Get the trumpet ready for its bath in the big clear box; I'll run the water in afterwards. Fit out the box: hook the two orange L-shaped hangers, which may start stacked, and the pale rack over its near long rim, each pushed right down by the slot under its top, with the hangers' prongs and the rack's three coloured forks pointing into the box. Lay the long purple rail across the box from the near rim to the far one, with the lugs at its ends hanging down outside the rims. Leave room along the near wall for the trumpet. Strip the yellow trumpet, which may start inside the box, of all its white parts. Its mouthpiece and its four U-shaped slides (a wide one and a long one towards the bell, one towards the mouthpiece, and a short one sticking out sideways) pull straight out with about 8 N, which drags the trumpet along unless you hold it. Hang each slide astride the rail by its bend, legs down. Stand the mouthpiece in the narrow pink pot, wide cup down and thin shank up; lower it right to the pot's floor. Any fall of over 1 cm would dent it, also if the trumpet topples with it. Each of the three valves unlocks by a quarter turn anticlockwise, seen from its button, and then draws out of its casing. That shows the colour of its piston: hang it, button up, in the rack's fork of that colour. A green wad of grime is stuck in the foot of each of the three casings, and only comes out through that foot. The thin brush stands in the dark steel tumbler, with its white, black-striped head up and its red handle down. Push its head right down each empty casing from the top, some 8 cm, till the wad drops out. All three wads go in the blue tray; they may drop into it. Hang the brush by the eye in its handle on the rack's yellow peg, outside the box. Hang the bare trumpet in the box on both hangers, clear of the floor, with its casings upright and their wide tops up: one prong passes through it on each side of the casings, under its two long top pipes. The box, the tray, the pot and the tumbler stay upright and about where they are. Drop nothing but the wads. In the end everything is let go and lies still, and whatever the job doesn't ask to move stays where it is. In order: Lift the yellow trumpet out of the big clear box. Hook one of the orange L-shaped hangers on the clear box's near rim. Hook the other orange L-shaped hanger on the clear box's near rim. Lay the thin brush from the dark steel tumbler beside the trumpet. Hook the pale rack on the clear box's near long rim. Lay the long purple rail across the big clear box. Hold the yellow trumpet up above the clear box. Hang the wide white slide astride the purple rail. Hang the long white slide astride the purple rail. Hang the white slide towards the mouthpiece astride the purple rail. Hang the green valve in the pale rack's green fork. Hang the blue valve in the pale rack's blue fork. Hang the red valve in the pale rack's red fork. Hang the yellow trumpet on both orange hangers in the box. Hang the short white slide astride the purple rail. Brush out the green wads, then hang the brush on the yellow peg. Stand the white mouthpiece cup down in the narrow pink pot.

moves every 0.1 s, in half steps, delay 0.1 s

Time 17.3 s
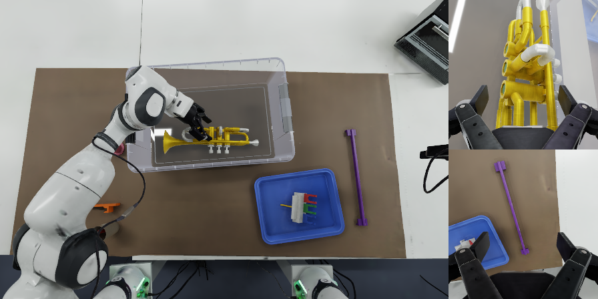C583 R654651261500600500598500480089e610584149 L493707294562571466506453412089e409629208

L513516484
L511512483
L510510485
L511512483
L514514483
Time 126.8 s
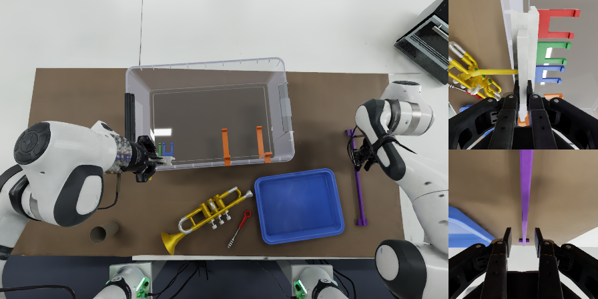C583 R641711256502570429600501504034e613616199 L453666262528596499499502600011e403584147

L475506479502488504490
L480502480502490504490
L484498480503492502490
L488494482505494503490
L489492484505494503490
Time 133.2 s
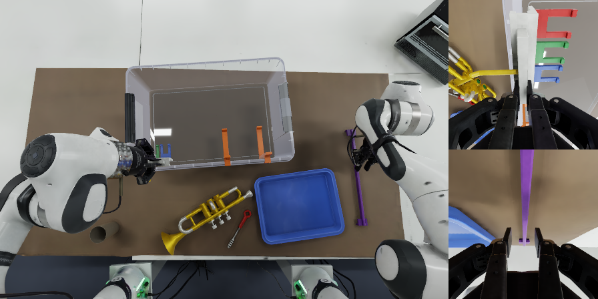C583 R641711256501570429600502503034e613616199 L451669261525597503494498600011e403583144

L495496490
L495502492
L496506495
L497506498
L499504502
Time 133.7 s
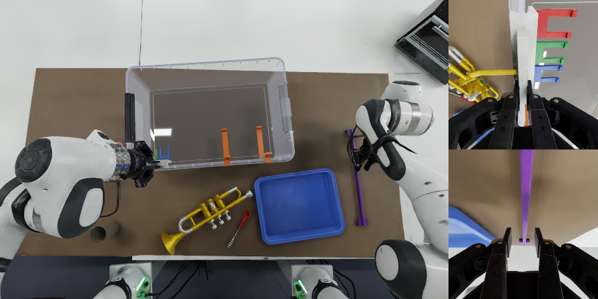C583 R641711256501570429600502503034e613616199 L450668259525597503494498600011e403583142

L500502504
L501500506
L501500506
L501500506
L501500506
L501500506
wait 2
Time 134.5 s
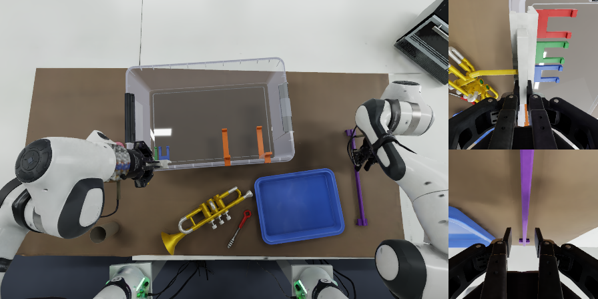C583 R641711256501570429600502503034e613616199 L450668259525597504494498600011e403583142

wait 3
L501506498
L500512496
L501516491
L503514492
L502514494
L503514495
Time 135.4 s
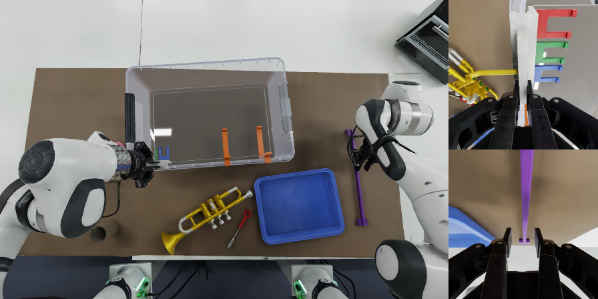C583 R641711256501570429600502503034e613616199 L449670259525597504493498600011e403583142

L505512496
L505514496
L507516497
L507516497
L508518498
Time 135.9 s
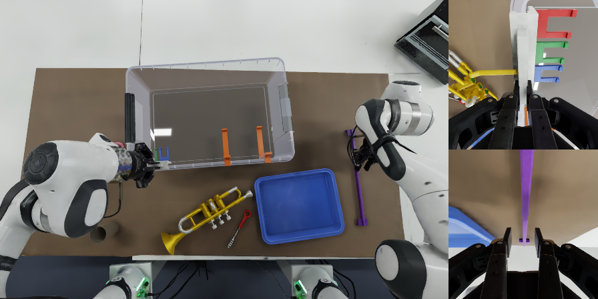C583 R641711256501570429600502503034e613616199 L449672259524597504493498600011e403583142

L508520498
L510518499
L512522500
L512526500
L512528500
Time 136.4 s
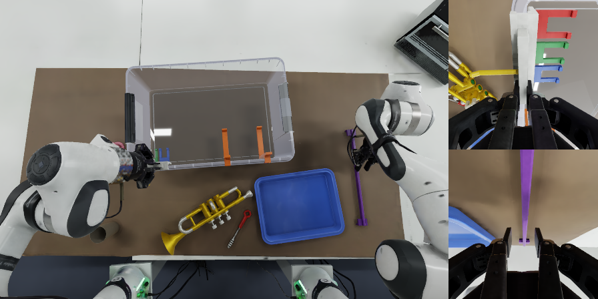C583 R641711256501570429600502503034e613616199 L448674258524597504492498600011e403583142

L511532502
L511538502
L509540504
L511530502500504496490
L511524502498504496490
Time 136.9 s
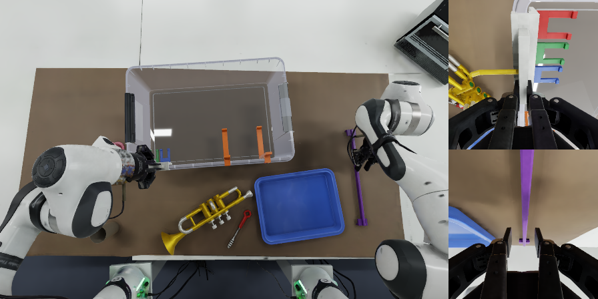C583 R641711256501570429600502503034e613617199 L448676258524597505492497600011e403583142

L500500500500500500490
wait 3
R500516493
R501528484
R501530484
R500532474
R500528471
R499522468
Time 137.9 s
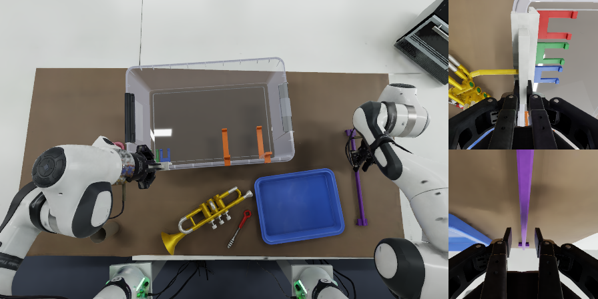C583 R642715255501570429600502504034e613617199 L448676258524597505492497600011e403583142

R497514472
R497510472
R496506473
R497506472
R496506469
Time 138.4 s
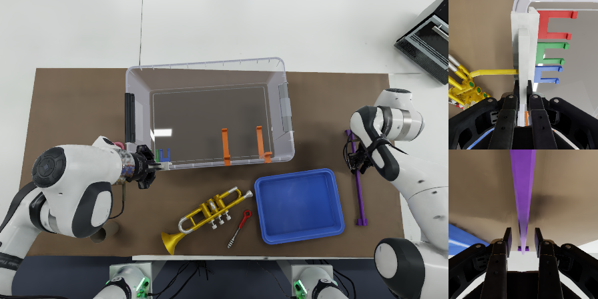C583 R642719253501570428600502504034e613617199 L448676258524597505492497600011e403583142

R496504469
R495498471
R495492475
R495488478
R494486480
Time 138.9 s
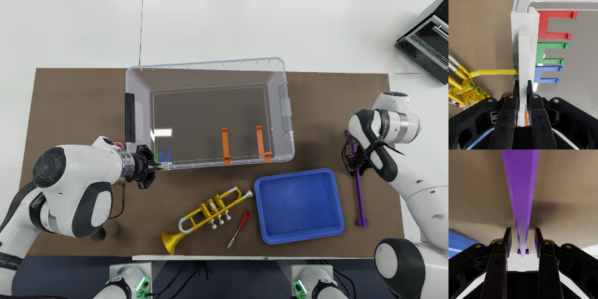C583 R642721251501570428600502504034e613617199 L448676258524597505492497600011e403583142

R494488480
R494488480
R494490480503500499466
R496492481500500500466
R496498483500500500466
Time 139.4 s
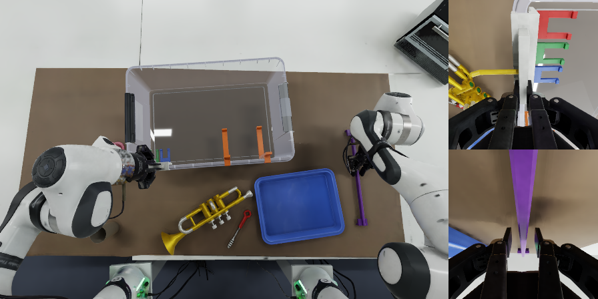C583 R642719250501571430600502504027e613614197 L448676258524597505492497600011e403583142

R498504489498500499480
R499508494498500499491
R500508500498500499491
R502508501498500499491
R502508501
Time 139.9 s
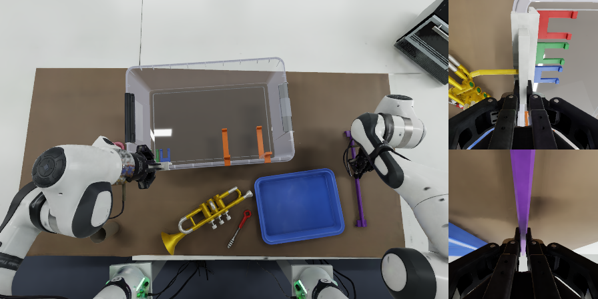C583 R641719248501571430600502504009e613612195 L448676258524597505492497600011e403583142

R502508501
R502508501
R502508501
R502508501
R502508501
R502508501
R502508501
R502508501
R502508501
R502508501
R502508501
R502508501 L500500500500500500518
R502508501 L500500500500500500518
R502508501 L500500500500500500518
R502508501 L500500500500500500509
R502508501
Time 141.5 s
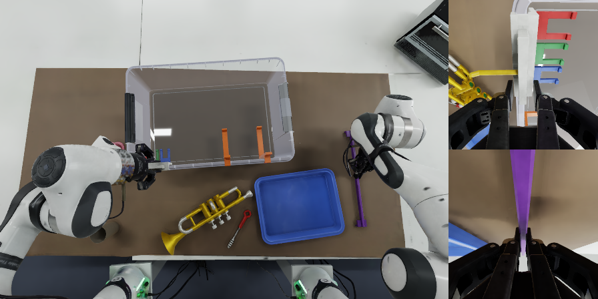C583 R641719248501571430600502504009e613612195 L448676258524597505492497600029e403583141

R502508501
R502508501
R502508501
R502508501
R502508501
R502508501
R502508501 L489464498
R502508501 L479428496
R502508501 L447394490
R502508501 L418374480
R502508501 L376386470
R502508501 L349408465
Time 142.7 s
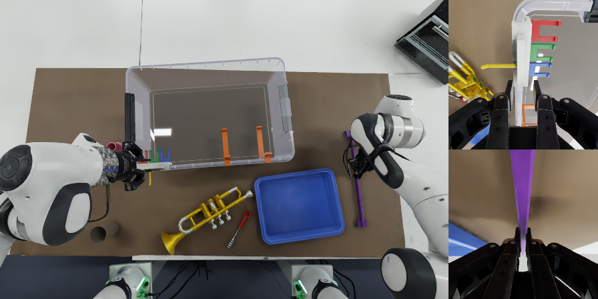C583 R641719248501571430600502504009e613612195 L442663258524597506490496599029e402583137

R502508501 L358438466
R502508501 L380460468497506501500
R501470506500496500491 L430478476497506501500
R502434508502492501491 L468492484497508501500
R504396524508472505491 L491498487497508501500
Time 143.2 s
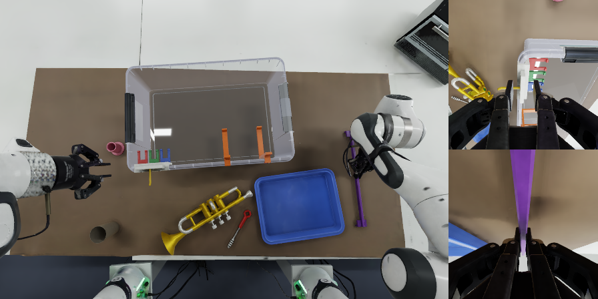C583 R641718248502571430600502504009e613611195 L419653254524597507489496599029e399583129

R506362539515454510491 L498500489497508501500
R498348556519436515491 L498500489497508501500
R489348562520426517491 L498500489497508501500
R474362566518420516491 L497498491497506501500
R467378569516418515491 L497498493
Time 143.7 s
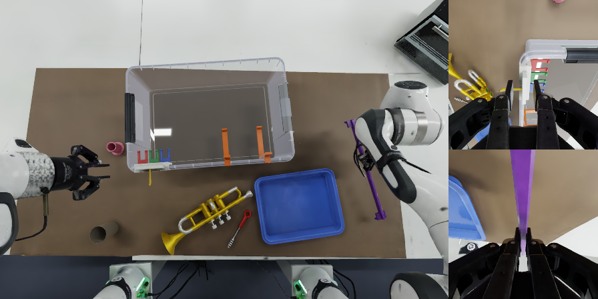C583 R640698257517579441594505534009e610603187 L419653253524597506491496600029e399583129

R454392575515416514491 L499496497
R444400576513416513491 L500494500
R430406579511414512491 L502494501
R420408579511412512491 L502496501
R405412581511412509491
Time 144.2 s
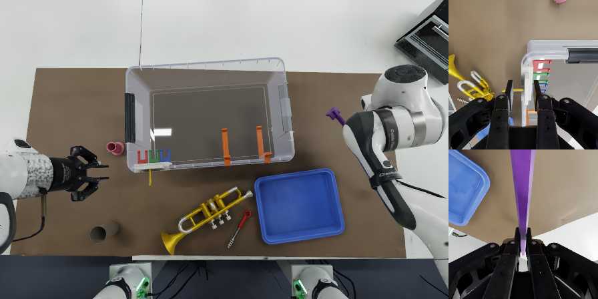C583 R627680272535587464564506576009e604596179 L418653253524597505492497600029e399583129

R395416582510412507491
R379422581509410504491
R367426581509410501491
R354434579507408500491
R343438577508410498491
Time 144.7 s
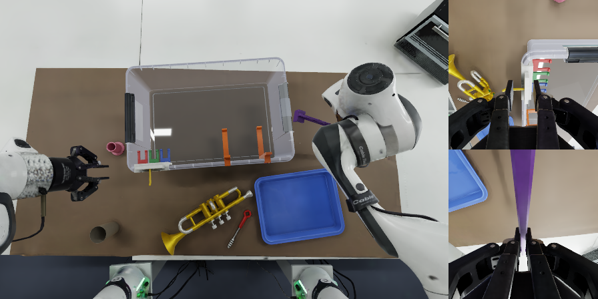C583 R598667288542590497508499600009e597593174 L418652253524597505493497600029e399583129

R335446575508412495491
R332450573509414494491
R327458569508416491491
R324466567508418491491
R321478568509422489491
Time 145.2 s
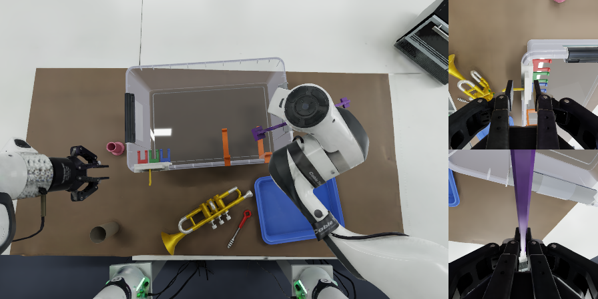C583 R566661297539589524460493591009e591593172 L418652253524597505493497600029e399583129

R319486567509426489491
R318496564509428487491
R318500561510430485491
R318504557511434486491
R319506555511438486491
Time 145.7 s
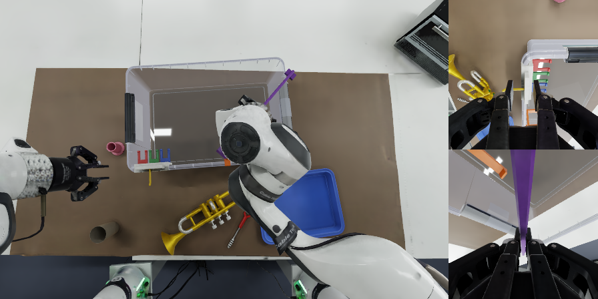C583 R525661303525584548420490559009e583598176 L418652253524597505493497600029e399583129

R325508549511440486491
R331510548513442484491
R338514545514446485491
R344516542514450485491
R354518539514454485491
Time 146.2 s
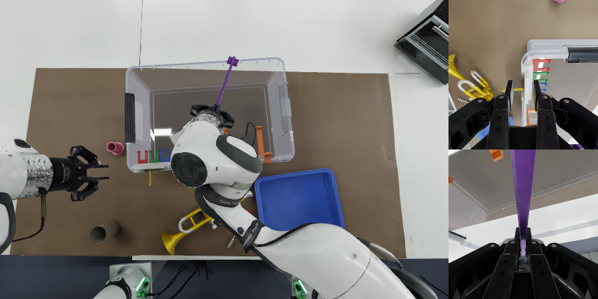C583 R495664304511579560404492529009e574605182 L418652253524597505493497600029e399583129

R362518537514458485491
R376516537513462487491
R386516536513466487491
R405512536512470489491
R418510535514474490491
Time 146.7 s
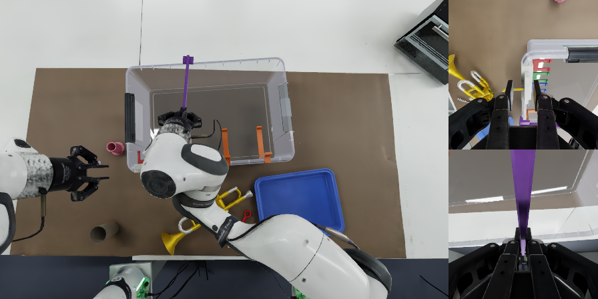C583 R469669304499574567400496503009e564616186 L418652253524597505493497600029e399583129

R448504536510482492491
R477498535507490493491
R496492536507496493491
R504488534507498493491
R505488529506498494491
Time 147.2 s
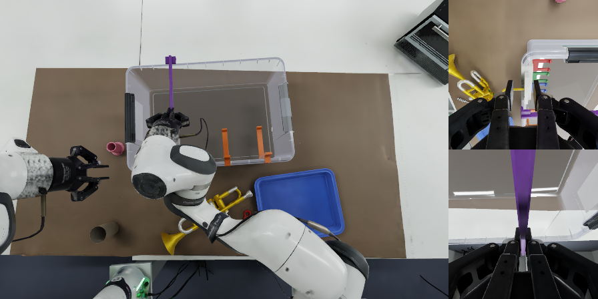C583 R460671305494573568400497494009e559623188 L418652253524597505492497600029e399583129

R506492528504498493491
R505492525504498493491
R505488522
R503484514
R503484507
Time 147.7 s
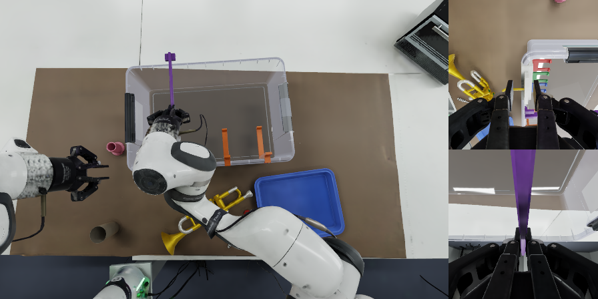C583 R460672308495572569400501492009e558625189 L418652253524597505492497600029e399583129

R502488501
R501492498
hold
hold
R503502499
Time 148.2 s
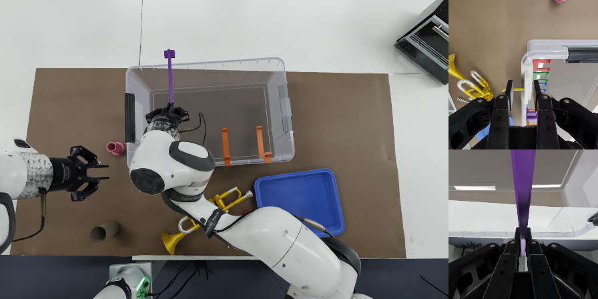C583 R460670308496571570400501493009e557626189 L418652253524597505492497600029e399583129

R503502499
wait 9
R502506494
R502510489
R503512485
R503508488
R504504486
R505500484
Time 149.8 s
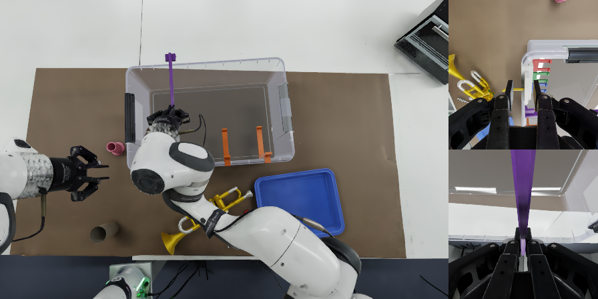C583 R460673307496572569400503492009e557626189 L418653253524597505492497600029e399583129

R506500483504504505491
R507496485503504507491
R509500489504504505491
R510502492504504505491
R510502495504504505491
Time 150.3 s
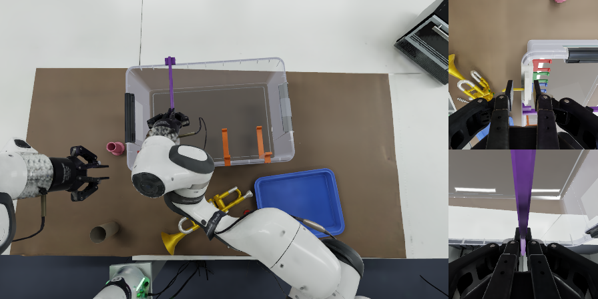C583 R460675305496572569400502492009e558625188 L418653253524597505492497600029e399583129

R508504495504504505491
R507504497504504505491
R507504497504504505491
R506506499503504507491
R506508499503502507491
